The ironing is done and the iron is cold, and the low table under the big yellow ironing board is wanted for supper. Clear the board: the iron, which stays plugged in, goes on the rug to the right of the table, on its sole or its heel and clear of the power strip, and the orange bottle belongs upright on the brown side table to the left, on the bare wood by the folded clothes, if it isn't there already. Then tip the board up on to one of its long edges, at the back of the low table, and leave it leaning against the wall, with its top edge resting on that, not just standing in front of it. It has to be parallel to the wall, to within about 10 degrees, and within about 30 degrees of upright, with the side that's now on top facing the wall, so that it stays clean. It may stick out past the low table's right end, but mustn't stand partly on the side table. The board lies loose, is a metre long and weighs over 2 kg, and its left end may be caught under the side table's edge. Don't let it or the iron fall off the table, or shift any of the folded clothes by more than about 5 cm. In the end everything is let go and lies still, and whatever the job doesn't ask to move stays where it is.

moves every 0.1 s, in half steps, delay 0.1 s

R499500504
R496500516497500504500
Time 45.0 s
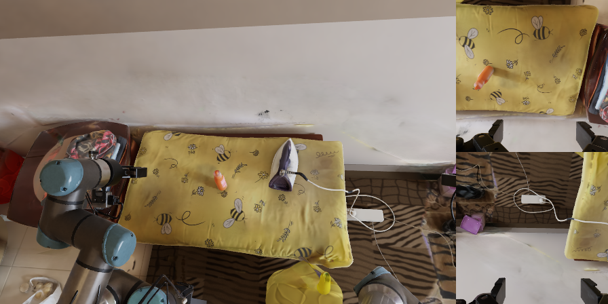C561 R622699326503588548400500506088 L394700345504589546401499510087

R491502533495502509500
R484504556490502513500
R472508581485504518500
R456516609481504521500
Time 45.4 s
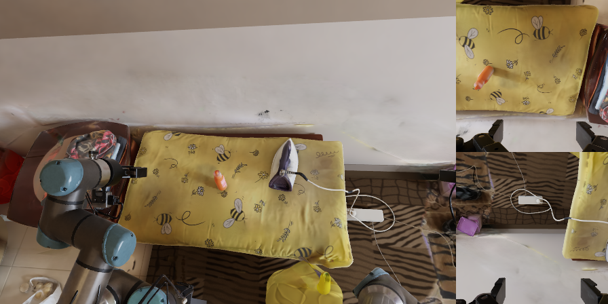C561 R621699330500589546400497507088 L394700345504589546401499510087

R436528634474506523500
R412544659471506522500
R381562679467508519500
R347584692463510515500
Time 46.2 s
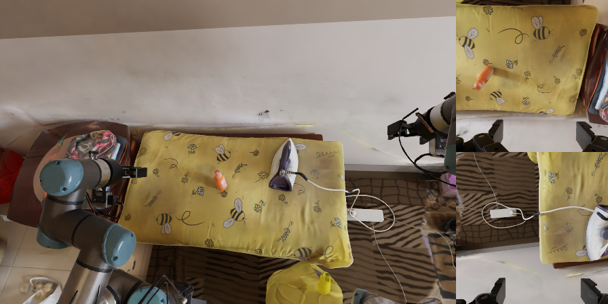C561 R597712365488596525402484515088 L394700345504589546401499510087

R309612618474506498500
R278632611475508494500
R316608584480506495500
R287628576479506491500
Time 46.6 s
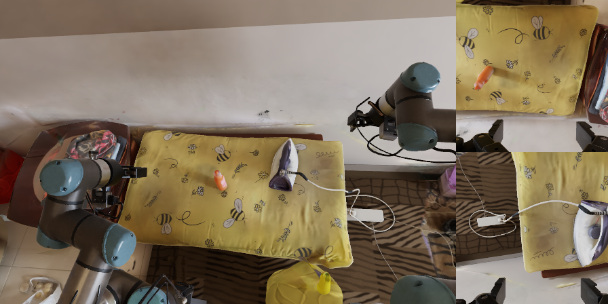C561 R575725379489598514403486519088 L394700345504589546401499510087

R269642561481506489500
R314614544485504490500
R299626532485506490500
R299628517488506488500
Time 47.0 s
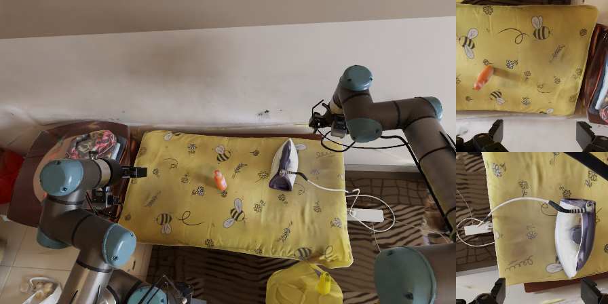C561 R550740387493600506403492523088 L394700345504589546401499510087

R301630507490506488500
R318618500492504489500
R359592496493502491500
R408562495497502493500
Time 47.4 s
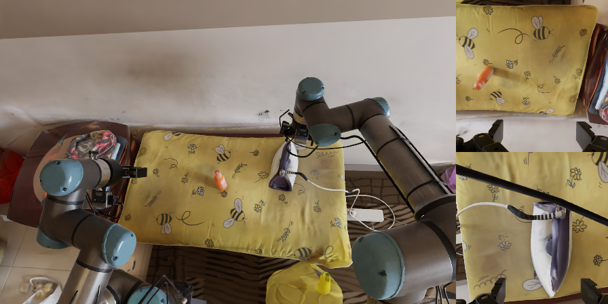C561 R527755389498600501403497525088 L394700345504589546401499510087

R446536496
R472520498
R486510500
R494504501
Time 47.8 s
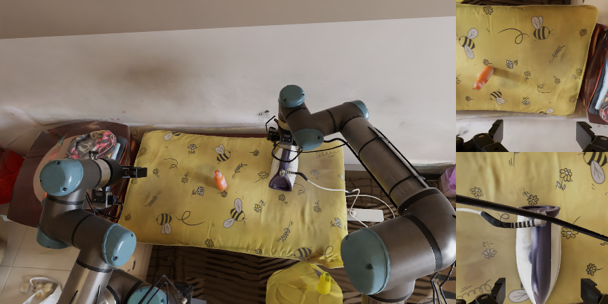C561 R518760388500600500403500526088 L394700345504589546401499510087

R498502502
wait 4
R500512500
R500524498
R500536498
